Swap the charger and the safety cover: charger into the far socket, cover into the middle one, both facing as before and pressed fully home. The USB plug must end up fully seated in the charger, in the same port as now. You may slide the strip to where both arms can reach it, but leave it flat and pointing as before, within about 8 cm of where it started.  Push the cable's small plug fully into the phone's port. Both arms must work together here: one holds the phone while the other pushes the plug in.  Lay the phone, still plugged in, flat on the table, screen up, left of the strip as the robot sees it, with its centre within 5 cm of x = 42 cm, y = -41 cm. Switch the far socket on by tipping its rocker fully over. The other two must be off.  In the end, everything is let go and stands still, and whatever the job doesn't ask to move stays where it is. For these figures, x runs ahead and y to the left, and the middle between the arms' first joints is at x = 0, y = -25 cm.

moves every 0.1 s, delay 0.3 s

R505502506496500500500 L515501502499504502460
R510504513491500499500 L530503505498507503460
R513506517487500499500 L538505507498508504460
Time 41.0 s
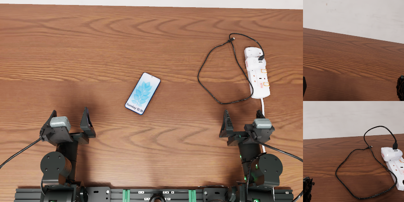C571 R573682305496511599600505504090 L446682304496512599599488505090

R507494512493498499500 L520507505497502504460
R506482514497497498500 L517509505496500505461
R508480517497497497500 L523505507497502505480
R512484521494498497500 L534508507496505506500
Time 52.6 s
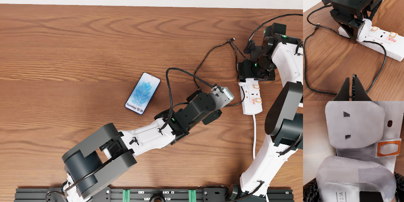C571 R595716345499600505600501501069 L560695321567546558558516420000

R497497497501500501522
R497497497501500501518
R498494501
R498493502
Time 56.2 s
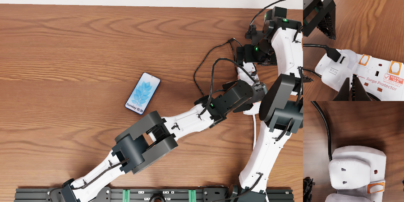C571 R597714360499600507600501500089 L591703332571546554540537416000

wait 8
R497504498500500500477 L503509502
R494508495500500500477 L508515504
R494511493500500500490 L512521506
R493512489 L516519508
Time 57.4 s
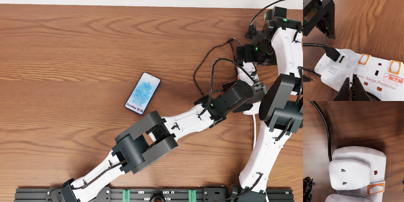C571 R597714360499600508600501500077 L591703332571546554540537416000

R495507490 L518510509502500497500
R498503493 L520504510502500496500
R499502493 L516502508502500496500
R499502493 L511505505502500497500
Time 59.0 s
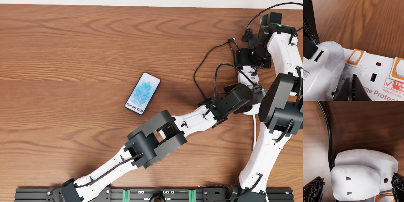C571 R596719359499600509600501501067 L596716335571546554540537416000

R499502496 L488562491493500511500
R500502497 L488561491493500511500
R500502497 L488561491494500511500
R500502498 L488561491494500511500
R499502498 L488561492493500511500
R499502498 L488561491493500511500
R500502498 L488561491493500511500
R500502498 L488561491493500511500
R500502498 L488561491493500511500
R500500499 L488561491493500511500
R499499498 L488561491493500511500
R499499499499500500460 L488561491493500511500
R500499499499500500460 L488561491493500511500
R500499500500500500460 L487561491493500511500
R500499500499500500460 L487561491493500511500
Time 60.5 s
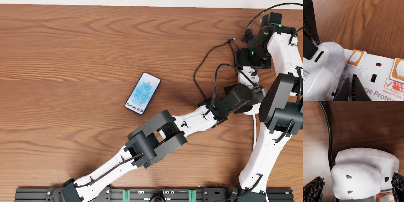C571 R596719359500600509600500501057 L596716335571545554540537416000

R499500500499500500460 L487561491493500511500
R500494501 L487561491493500511500
R501487502 L487561491493500511500
R501477505 L487561492493500511500
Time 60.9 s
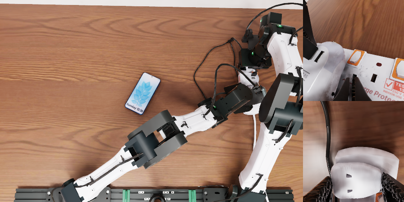C571 R596719359500600509600500500048 L596716335571545554540537416000

R500466509 L486561493493500511500
R499468511504500501490 L486561494493500511500
R499472512506500501490 L485562494493500512500
R498474511507500501490 L485563494493500512500
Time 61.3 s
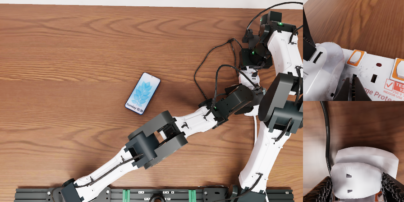C571 R597717358501600503600499500048 L597716334572545553540537416000

R498475511507500501490 L485562494493500512500
R499476512507500501490 L485560494493499511500
R499478512507500501490 L485560494494499511500
R500481513508500500490 L485560494493499511500
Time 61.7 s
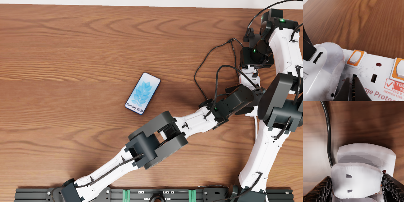C571 R597716357501600502600499500048 L597716334572545553539537416000

R500486509506500499490 L484561495493499512500
R501490507504500499490 L484561495493499512500
R501495504 L485560495493499511500
R500498502 L485560494493499511500
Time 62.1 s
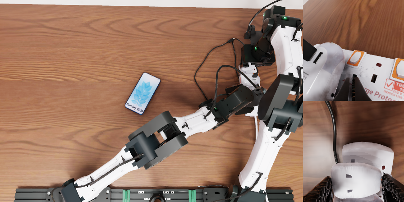C571 R596712358499600504600501500048 L597716334572545553539537416000

L485560494493499511500
L485560495493499511500
R510501504 L484560495493499512500
R521502507500499498490 L485560494493499511500
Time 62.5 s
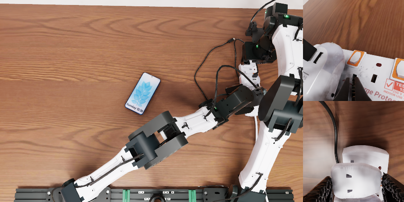C571 R596710360500600507600500500048 L597716334572545553539537416000

R531505504 L485560494493499511500
R541518495496499497490 L485560495493499511500
R545527488493499497490 L484560495493499512500
R544527488493499496490 L485560495493499511500
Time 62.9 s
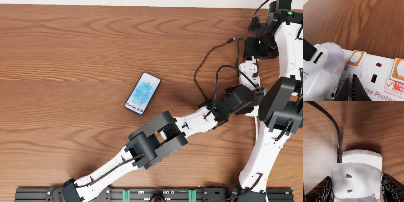C571 R598705363501599512600499500048 L597716334572545553539537416000

R544524489493498496490 L485560494494499511500
R545523489493497495490 L485560494493499511500
R545527488493497495490 L484561494493499512500
R543530488493498495490 L484561495493499512500
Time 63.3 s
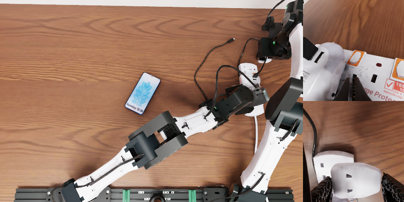C571 R610705362503599513600497498048 L597716334572545553540537416000

R532529489493498496490 L484560495493499511500
R523534492494498497490 L485560495493499511500
R516536493494498497490 L485560494493499512500
R514540490493499498490 L485560494493499512500
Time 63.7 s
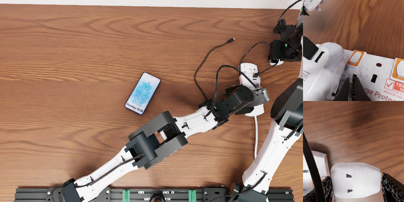C571 R621707360506599512600494499048 L598716334572545553540537416000

R512539485491499499490 L484560494493499512500
R511538483490499500490 L484560495493499512500
R511538483490500500490 L484560495493499512500
R510540484491500500490 L484560495493499512500
